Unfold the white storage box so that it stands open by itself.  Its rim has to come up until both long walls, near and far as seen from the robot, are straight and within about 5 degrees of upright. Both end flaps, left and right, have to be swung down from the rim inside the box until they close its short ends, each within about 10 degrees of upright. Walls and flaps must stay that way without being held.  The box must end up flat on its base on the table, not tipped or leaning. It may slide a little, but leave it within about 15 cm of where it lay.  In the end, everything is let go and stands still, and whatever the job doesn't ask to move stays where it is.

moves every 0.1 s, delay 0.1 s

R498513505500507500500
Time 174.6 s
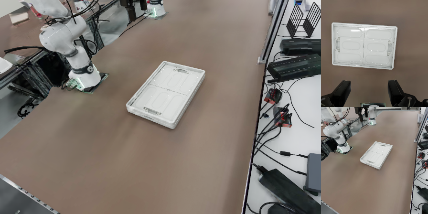C548 R474570423498600504459503409063e373518474

R496525510500514500500
R494534513499517500500
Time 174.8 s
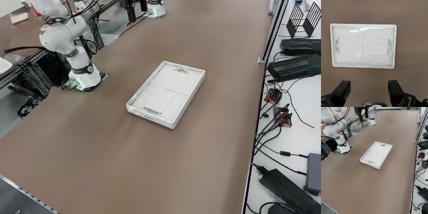C548 R474573424498600505452503412063e372518475

R494533514499518499500
R496520509499511499500
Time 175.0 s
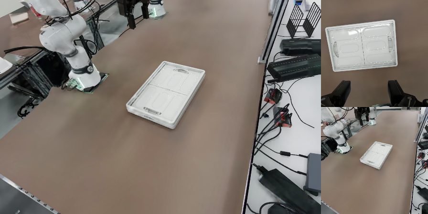C548 R473580427498600504441502419063e369518477

R496521508499511499494
R495525510499517500494
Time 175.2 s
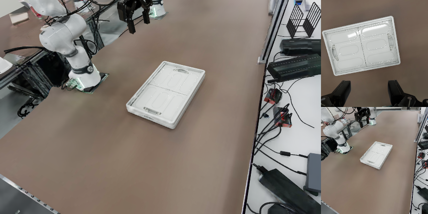C548 R472585428499600504434502425062e366517479

R496523509499511500500
R497523510499511499500
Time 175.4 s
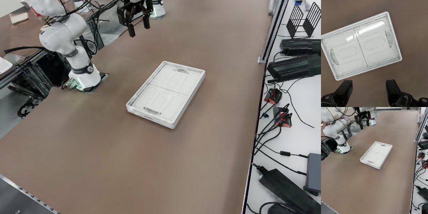C548 R471590431499600504426501433056e365517480

R495524510500516500500
R495523509500511500500
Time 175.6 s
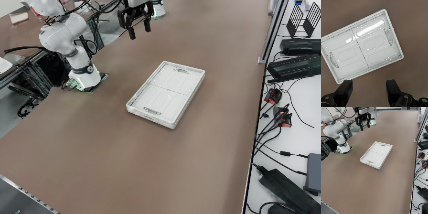C548 R470594432499600503420501440056e363517481

R497523509499511499500
R496524510499517499500
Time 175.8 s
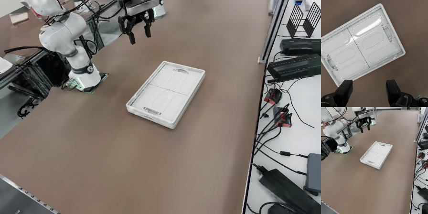C548 R469600434499600503414501449056e362518483

R495523509499511500500
R497523509499511500494
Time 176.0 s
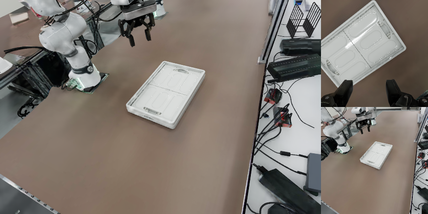C548 R468607437499600503409500458056e361518484

R496523509499516500494
R496522509499511499495
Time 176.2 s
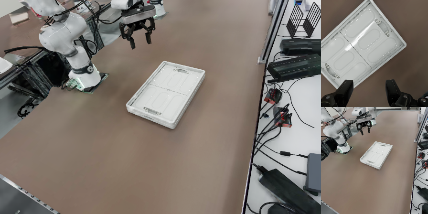C548 R468609438499600503406500466053e361518485

R496523509499511499500
R495524510500516499500
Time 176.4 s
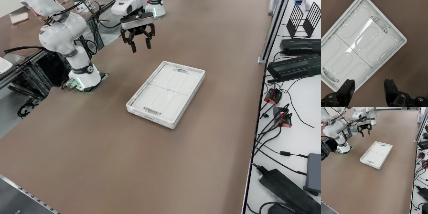C548 R467615440500600502403500477050e360518486

R496522509499511500500
R497523509499511500500
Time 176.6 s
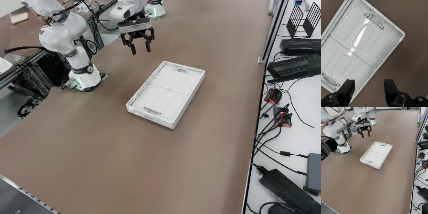C548 R466620442500600502401500485050e360518487

R495523509499517500500
R496522508499512499500
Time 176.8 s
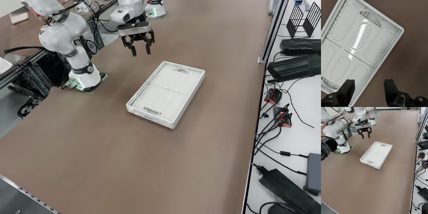C548 R464625444499600502400499499050e360518487

R497524509499511499494
R496524510500516500494
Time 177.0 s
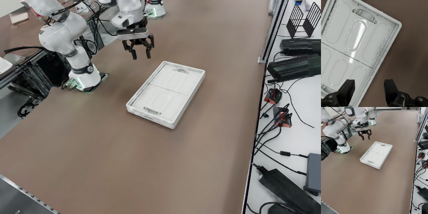C548 R464629445500600501400500504049e360518488

R496522508499511500500
R498523509499511499500
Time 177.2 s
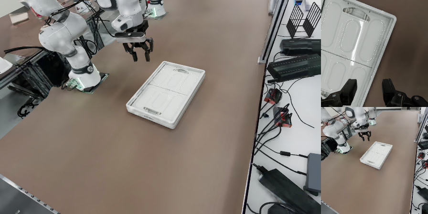C548 R463636448500600501401499516044e360518488

R496525509500516500500
R496523508499511500500
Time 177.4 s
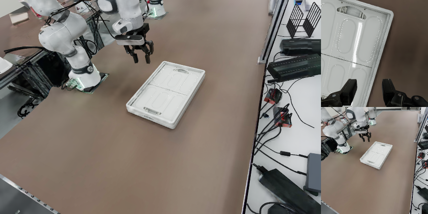C548 R462640450499600501404499528044e362518488

R499524507499509500500
R498526507499512500500
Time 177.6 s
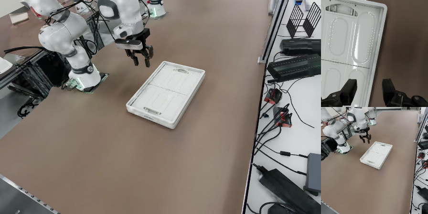C548 R461644451500600500406500534044e363518488

R497533509500512500500
R499531506499508499495
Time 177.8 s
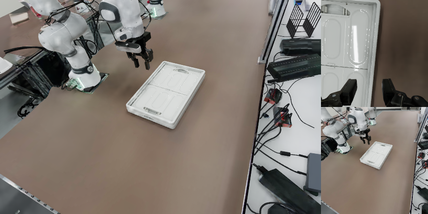C548 R460650453499600500409499540044e365518487

R500524502500505499495
R500522501500503500500
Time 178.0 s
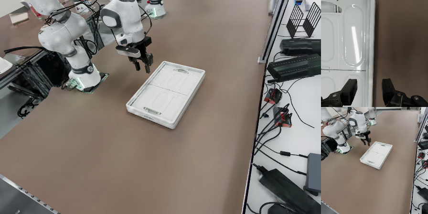C548 R460656454500600500411500545040e369518485

R500519501499503500500
R500514501
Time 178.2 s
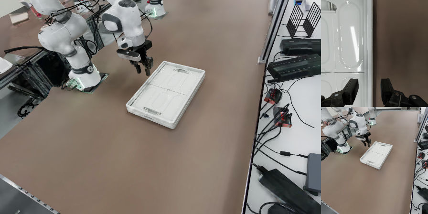C548 R460660454499600501412499547038e372518483

R500507501
R500506499
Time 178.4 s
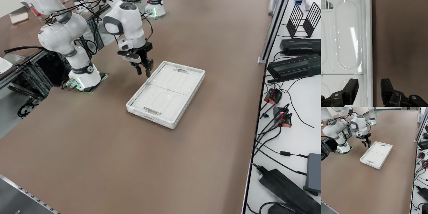C548 R460663455500600500412500548038e374518482

R501507499
R501509500
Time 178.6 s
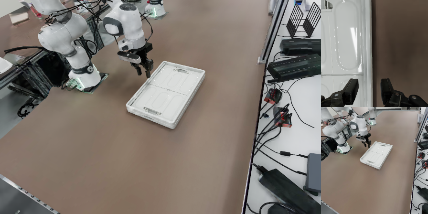C548 R460664454500600500412500548038e374518482

R501508500
R500507499
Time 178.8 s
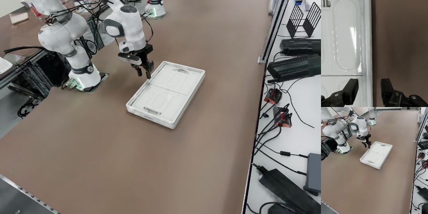C548 R460665454500600500412500548038e376518480

R500508499
R500506499
